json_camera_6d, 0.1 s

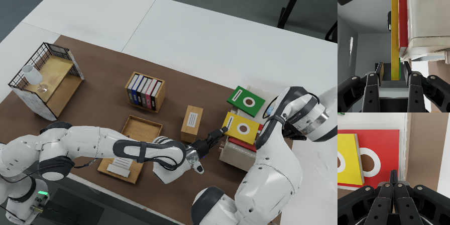R 453 98 992, -16 43 89, 89 45 -6, 0. L 240 82 1066, 81 -52 28, 0 48 88, 39. Camera 1189, 0 -50 -87
{"right": {"position": [0.453, 0.098, 0.992], "rotation": [0.427, -0.784, 0.451, 0.890, 0.453, -0.056], "gripper": 0.000}, "left": {"position": [0.240, 0.082, 1.066], "rotation": [0.586, 0.709, -0.392, 0.005, 0.481, 0.877], "gripper": 0.039}}

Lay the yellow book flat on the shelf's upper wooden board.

{"right": {"position": [0.453, 0.098, 0.992], "rotation": [0.427, -0.784, 0.451, 0.890, 0.453, -0.055], "gripper": 0.000}, "left": {"position": [0.242, 0.080, 1.072], "rotation": [0.599, 0.691, -0.404, 0.004, 0.502, 0.865], "gripper": 0.040}}
